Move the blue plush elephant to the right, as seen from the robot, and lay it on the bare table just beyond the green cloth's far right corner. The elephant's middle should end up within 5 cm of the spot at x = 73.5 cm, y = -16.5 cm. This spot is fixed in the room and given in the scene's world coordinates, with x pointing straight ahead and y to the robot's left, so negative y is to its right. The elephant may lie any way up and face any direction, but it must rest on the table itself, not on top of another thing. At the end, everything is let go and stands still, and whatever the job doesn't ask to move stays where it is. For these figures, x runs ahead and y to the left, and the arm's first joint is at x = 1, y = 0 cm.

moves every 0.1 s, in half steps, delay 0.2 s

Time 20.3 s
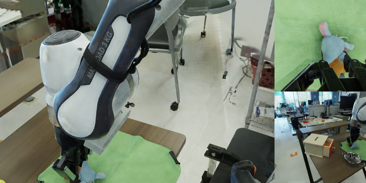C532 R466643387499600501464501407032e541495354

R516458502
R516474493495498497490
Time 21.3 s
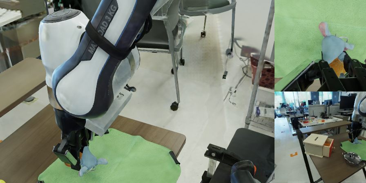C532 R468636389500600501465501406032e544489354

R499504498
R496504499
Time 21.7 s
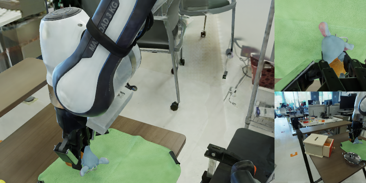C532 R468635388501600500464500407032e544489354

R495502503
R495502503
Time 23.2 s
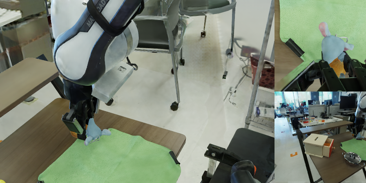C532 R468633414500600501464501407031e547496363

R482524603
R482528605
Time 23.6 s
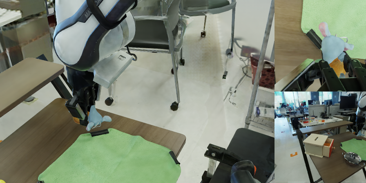C532 R467633428500600501465501407031e547504367

R483552601
R483558592
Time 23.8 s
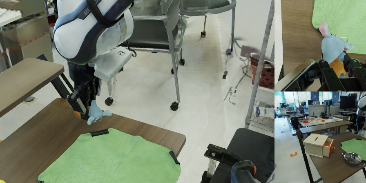C532 R467634433500600500465500406031e547508369

R482574576
R484588560
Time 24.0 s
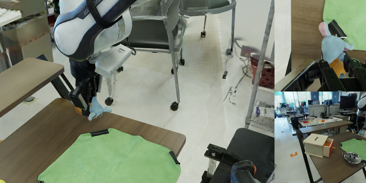C532 R466636441501600500465500406031e547516371

R487574540500502500540
R488554526502502500540
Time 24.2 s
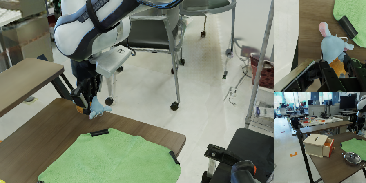C532 R466640445501600499465499406031e546525372

R488530518502502500540
R489514510502500500540
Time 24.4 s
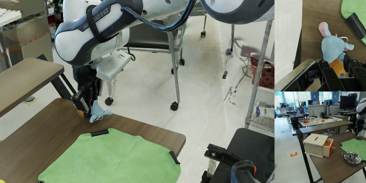C532 R466646447500600499464499407041e546532372

R492506506502500500538
R497506505502500500529
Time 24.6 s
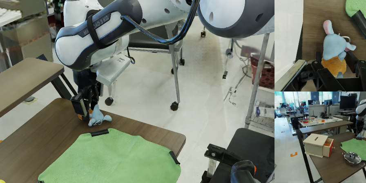C532 R465646448500600499464499407060e546535372

R499508504502500500519
R499506504500500500509
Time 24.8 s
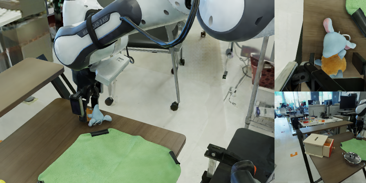C532 R464646448500600499464499407080e546536372

R499504504
hold
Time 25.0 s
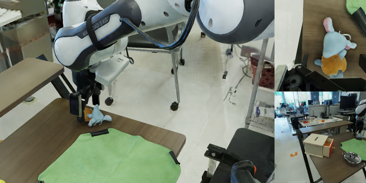C532 R464647448500600499464499407089e546537372

hold
hold
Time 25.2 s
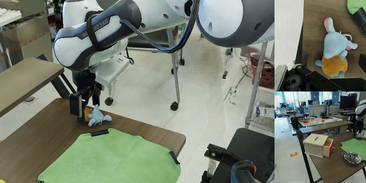C532 R464647448500600499464499407089e546538372

hold
hold
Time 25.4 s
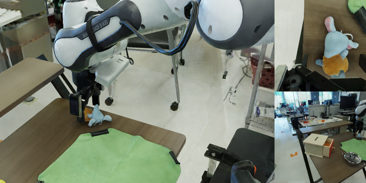C532 R464647449500600500464499407089e546539372

hold
R502478499
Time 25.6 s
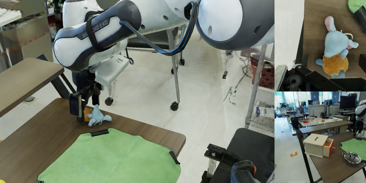C532 R464647449500600500464499407089e546539372

R502456499
R505426495
R511400490
R519398482
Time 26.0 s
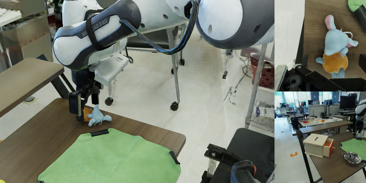C532 R463646449499600500464500407089e546537372

R529404474
R533434471
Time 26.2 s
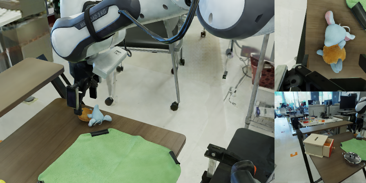C532 R462639450499600501465500406089e546533372

R533462473
R528484476
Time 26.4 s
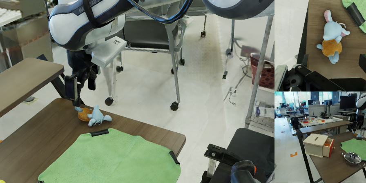C532 R462631449499600501466500406089e546525372

R523494481
R518496486
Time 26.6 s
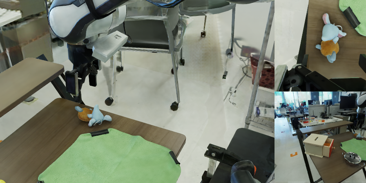C532 R464630448500600500466500406089e546521372

R513494489
R515496487
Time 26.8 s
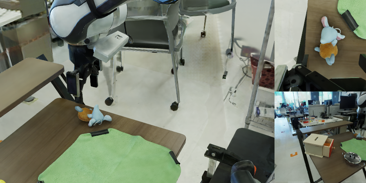C532 R464630448500600500466500406089e547520372

R517504481
R518516477
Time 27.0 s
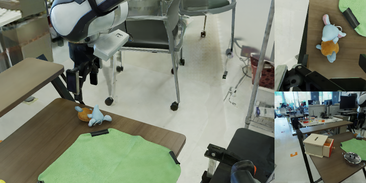C532 R464628449498600501465500406089e547519372

R513524478
R508524483
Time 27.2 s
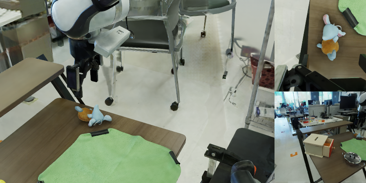C532 R464626449498600501464500407089e548517372

R504516493
R500506500
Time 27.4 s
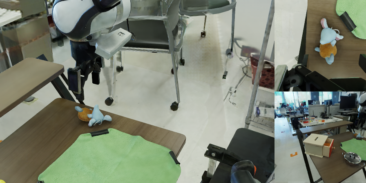C532 R466628446500600499464499407089e548516372

R497500505
R496498507
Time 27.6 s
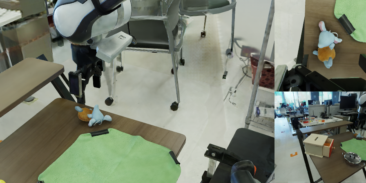C532 R466629446500600499464499407089e548516372

R496498507
R496498507
R497498505
R497500505
R497502503
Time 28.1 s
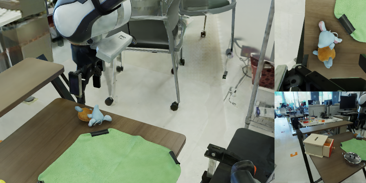C532 R466629446500600499464499407089e548516372

R500504502
R500504502
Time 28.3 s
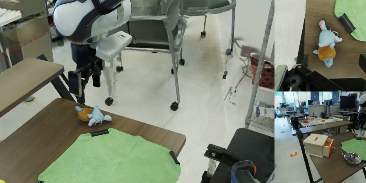C532 R466629446499600499464499407089e548516372

R500506500
R500506500
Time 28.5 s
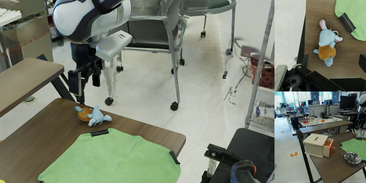C532 R466629446499600499464499407089e548516372

R500506500
hold
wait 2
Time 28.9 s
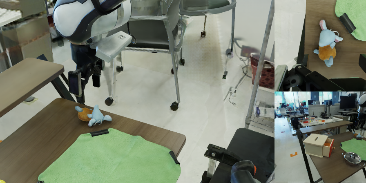C532 R466629447499600499464499407089e548516372

hold
hold
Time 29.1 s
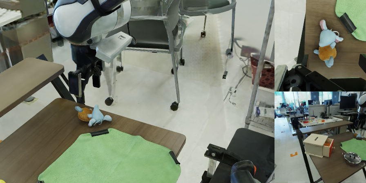C532 R466629447500600499464499407089e548517373

hold
hold
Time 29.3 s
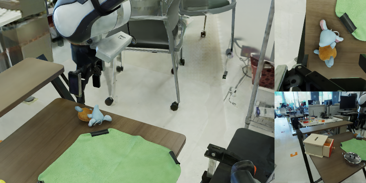C532 R466629447500600499464499407089e548517373

hold
hold
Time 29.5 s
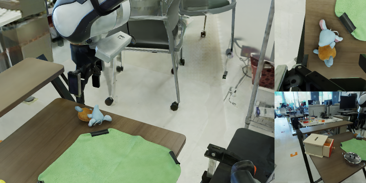C532 R466629446500600499464499407089e548517372

done
